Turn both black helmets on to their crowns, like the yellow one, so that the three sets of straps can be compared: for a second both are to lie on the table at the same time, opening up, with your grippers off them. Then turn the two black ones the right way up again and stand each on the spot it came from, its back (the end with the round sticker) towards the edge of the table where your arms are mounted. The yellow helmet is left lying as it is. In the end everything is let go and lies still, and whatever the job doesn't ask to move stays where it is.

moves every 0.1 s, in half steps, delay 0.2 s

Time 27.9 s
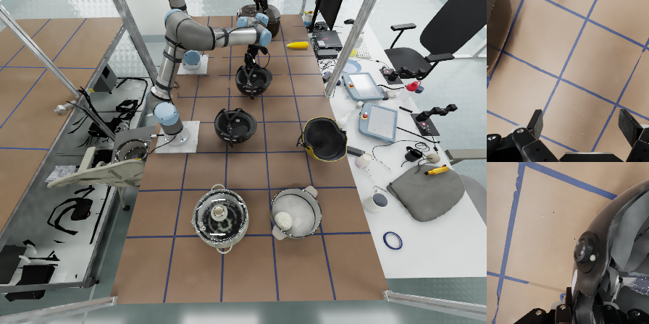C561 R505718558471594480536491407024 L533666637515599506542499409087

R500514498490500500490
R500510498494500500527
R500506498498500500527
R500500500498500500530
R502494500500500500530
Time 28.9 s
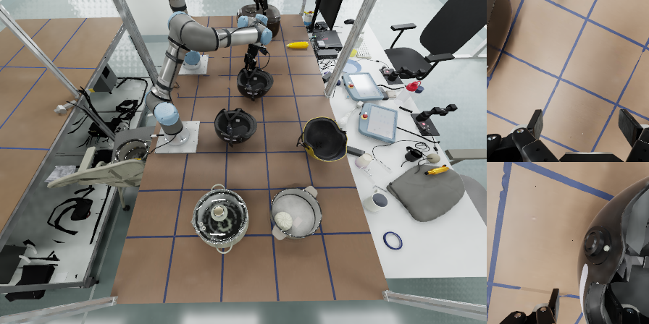C561 R506718558471592474536485408054 L533666637515599506542499409087

R523412535
R517426534
R513440530
R507460520
R504476514
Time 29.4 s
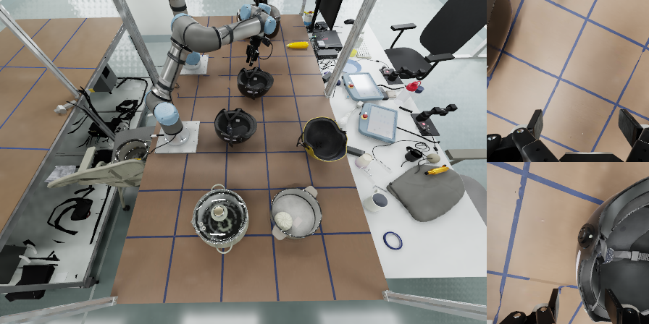C561 R509705563471592474536485408055 L533666637515599506542499409087

R500488508
R500496504
hold
hold
hold
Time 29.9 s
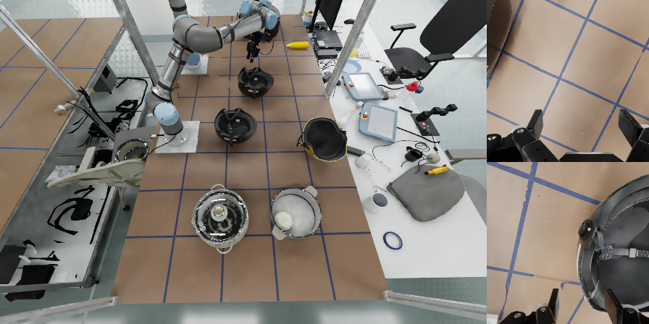C561 R510702565471592474536485408055 L533666637515599506542499409087

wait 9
R508520496498502502500
R514540492498504506500
R522558487496506510500
R526570485496508512500
R511580482496506510500
R495586476496504508500
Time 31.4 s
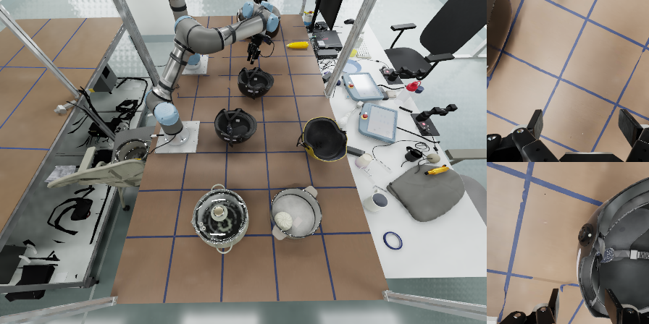C561 R512708564468591473535485407055 L533666637515599506542499409087

R481588475
R473588475
R473572479
R477554483
R484536488502500498491
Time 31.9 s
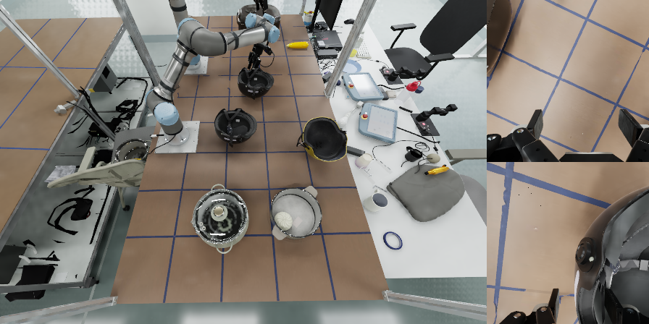C561 R510721560464589472534485407055 L533666637515599506542499409087

R490522492502500498491
R494512494502500498467
R496504498502500500467
R498500498500500500460
R498496500500500500460
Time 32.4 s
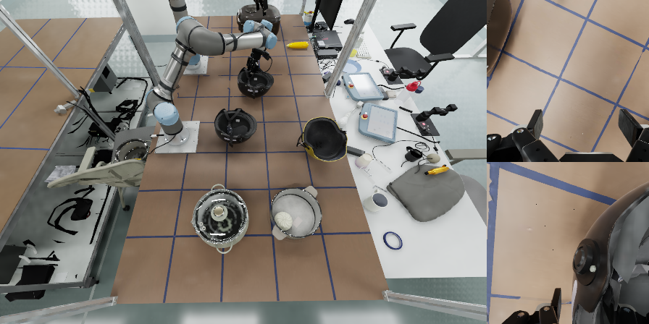C561 R508726558464589473534485407046 L533666637515599506542499409087

R500494500500500500464
R500492500500500500468
R500478500500500500468
R500466502500500500468
R500454502
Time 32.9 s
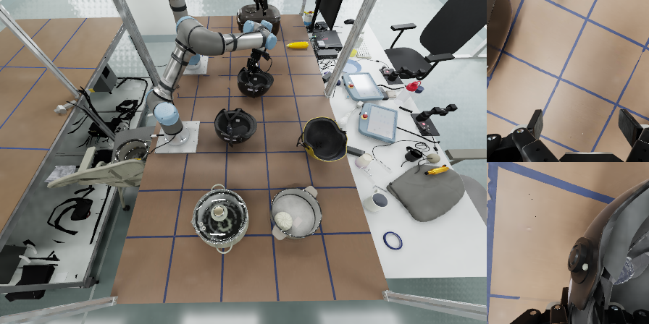C561 R508726558464589472534485407033 L533666637515599506542499409087

R500446502
R500456502
R500466502
R500476502
R500484502
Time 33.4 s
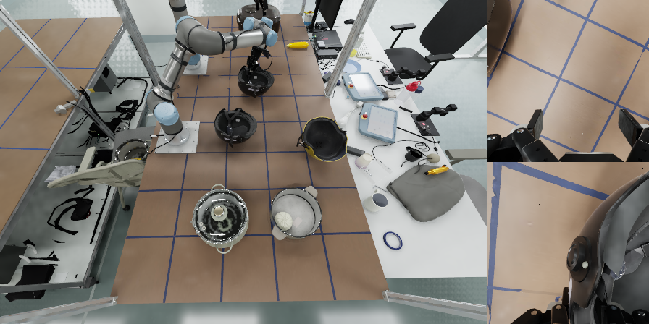C561 R508721558463589472534485407031 L533666637515599506542499409087

R500488502
R500490502
R500494502
hold
hold
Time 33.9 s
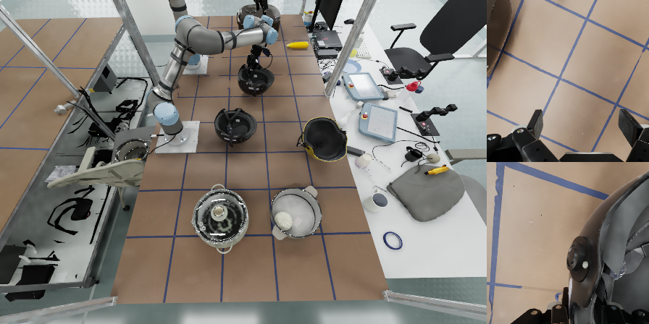C561 R508719558464589472534485407031 L533666637515599506542499409087

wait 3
R498496502508498500490
R494488504516496502490
R490474506532490503490
R486462508544486505490
R480450513558482506490
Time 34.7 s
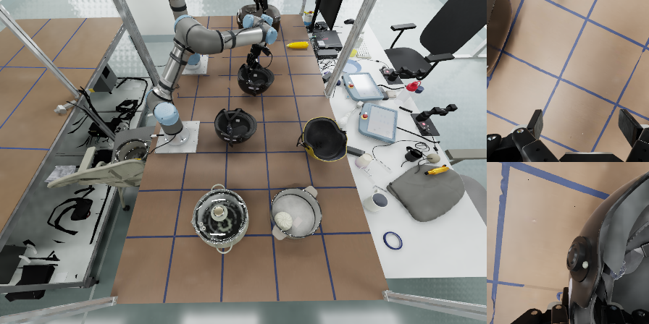C561 R508718559464590476535489407031 L533666637515599506542499409087

R478442517568480510490
R476438517574480512490
R477436519578480514490
R479436519580482516490
R481438519583484518490
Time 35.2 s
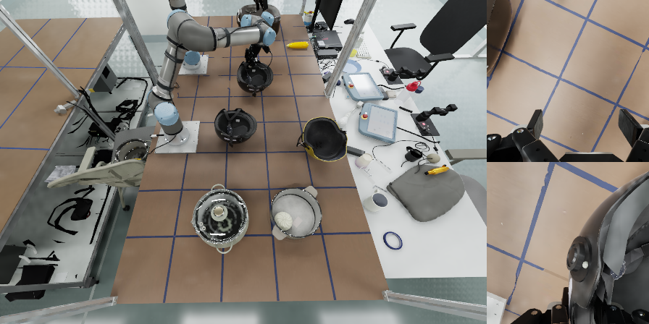C561 R504710561460592502543521412031 L533666637515599506542499409087

R482440517583488520490
R486444516585490522490
R490450514585494524490
R492454514583498524490
R496460512583502524490
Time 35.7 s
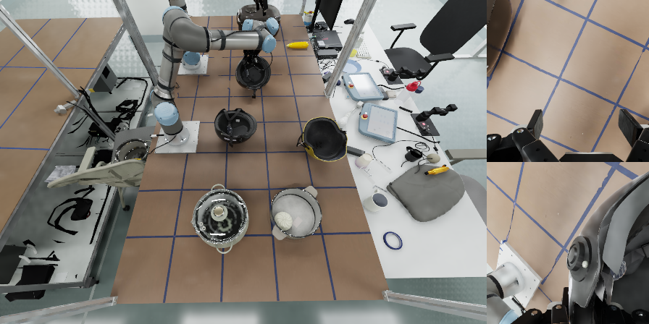C561 R501701564450579536544559433031 L533666637515599506542499409087

R498464512583506524490
R502470510583510524490
R504476508583514524490
R504484504581518524490
R506492500579520522490
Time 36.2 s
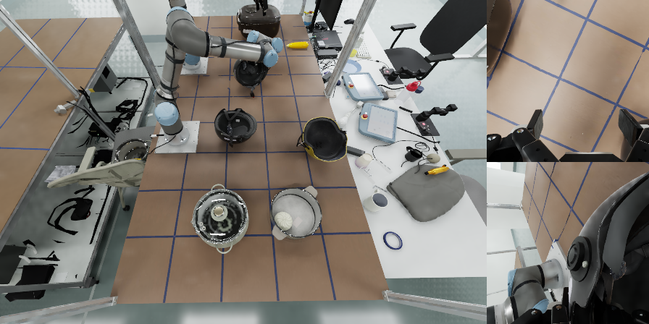C561 R500695566442550565534587464031 L533666637515599506542499409087

R506498498571522520490
R506502496564522516490
R506506496554522514490
R504510494548520511490
R504510494542518509490
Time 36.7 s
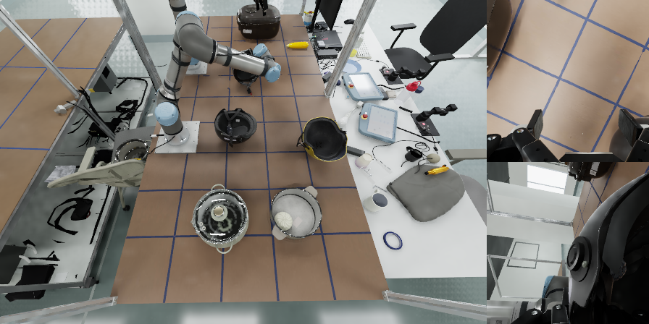C561 R500694566445515583523597498031 L533666637515599506542499409087

R504512494538518507490
R502514494536516507490
R502514494534516505490
R502516492534516505490
R502518492534516505490
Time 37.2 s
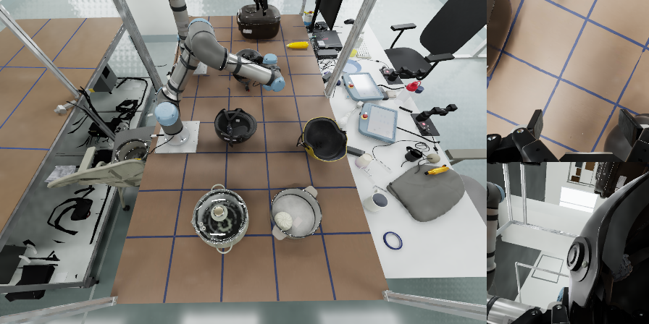C561 R500695565453494588519597517031 L533666637515599506542499409087

R500520490536516505490
R500522490538516505490
R507524470530514505490
R515524450522510503490
R524526427514508502490
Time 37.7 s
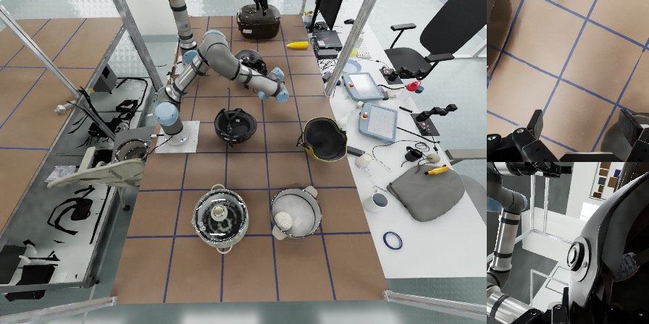C561 R499698564460477588519592533031 L533666637515599506542499409087

R527526411506504502490
R529528403
R529528397
R529526397
R529528397498500498490
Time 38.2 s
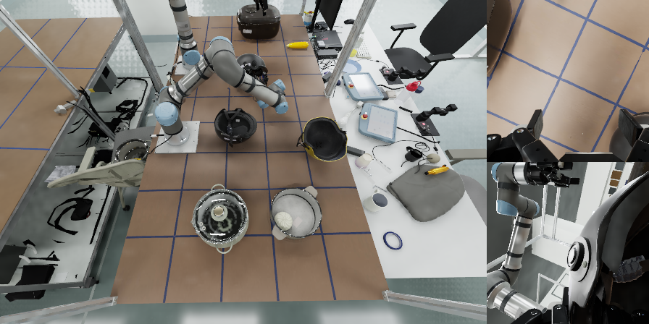C561 R503702552463472588519591537031 L533666637515599506542499409087

R531534397
R531538397
R529538403496500498490
R527536409
R522532425
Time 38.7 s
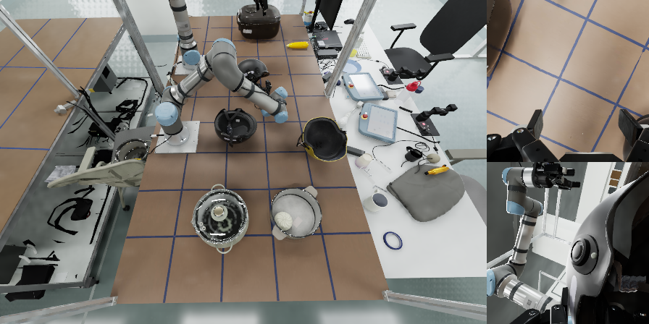C561 R508706537462472588520591537034 L533666637515599506542499409087

R518528437
R513520456
R509516468
R505510470488502496521
R501508466478502491521
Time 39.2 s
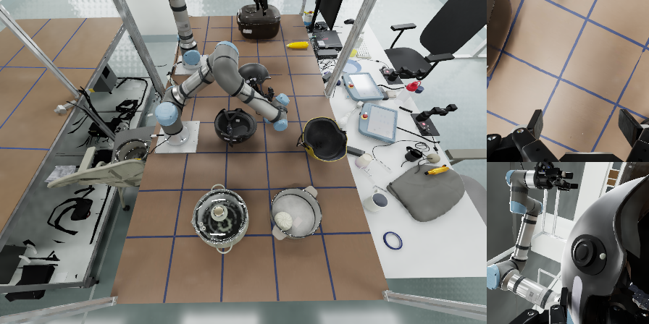C561 R510709528462474589521591536035 L533666637515599506542499409087

R497518458457496475540
R495528452443490462540
R480556443440482434540
R466576437441476412538
R470606431449466393524
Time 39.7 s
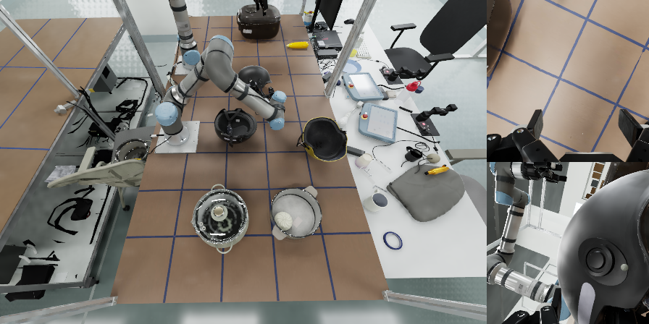C561 R509712522457494590530593520064 L533666637515599506542499409087

R476630427457460385512
R490640426463454387512
R502644428467452393505
R510624436473456411500
R516604442478462427500
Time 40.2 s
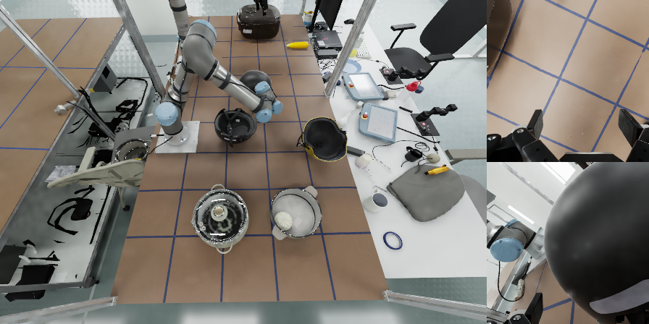C561 R505729512451541577574567511088 L533666637515599506542499409087

R519572449485472448500
R519546457489480466500
R523512455493488480500
R529486451496492490500
R536458445498496494500
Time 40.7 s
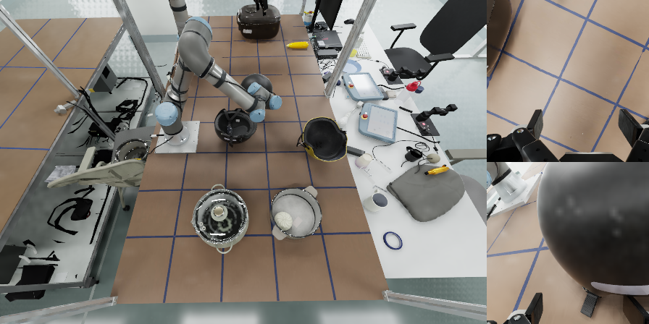C561 R508741504456563564588543519088 L533666637515599506542499409087

R542436439
R540406441
R536382445
R527380457
R519384467
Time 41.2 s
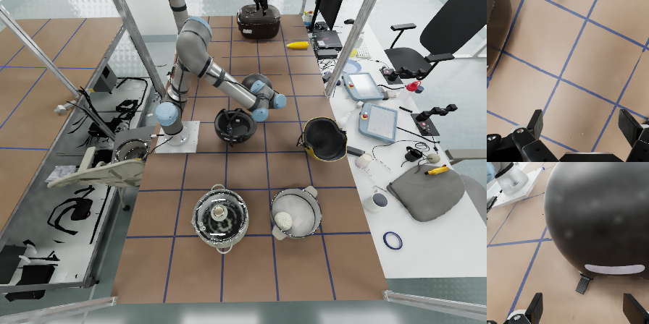C561 R513733496456564563589541521088 L533666637515599506542499409087

R511416478
R508446486
R504470492
R502486496
R500494498
